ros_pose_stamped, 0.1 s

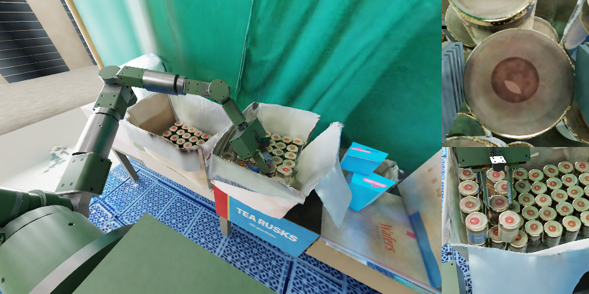R 478 -191 485, 23 80 -55, 96 -28 0, 86. L 513 61 198, -11 -66 -74, -99 4 11, 48. Base. Head 29 40. Camera 131 30 583, 67 37 -65, 46 -89 -3
right_pose: {position: {x: 0.4780, y: -0.1912, z: 0.4849}, orientation: {x: -0.705, y: -0.528, z: -0.379, w: 0.285}}
right_gripper: {position: 0.0859}
left_pose: {position: {x: 0.5126, y: 0.0605, z: 0.1980}, orientation: {x: 0.661, y: -0.660, z: 0.208, w: 0.291}}
left_gripper: {position: 0.0482}
base: {forward: 0.0000, left: 0.0000, turn_left: 0.000}
head: {pan: 0.499, tilt: 0.700}

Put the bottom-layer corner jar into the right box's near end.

left_pose: {position: {x: 0.5125, y: 0.0606, z: 0.1979}, orientation: {x: 0.661, y: -0.659, z: 0.208, w: 0.291}}
left_gripper: {position: 0.0096}
head: {pan: 0.499, tilt: 0.698}
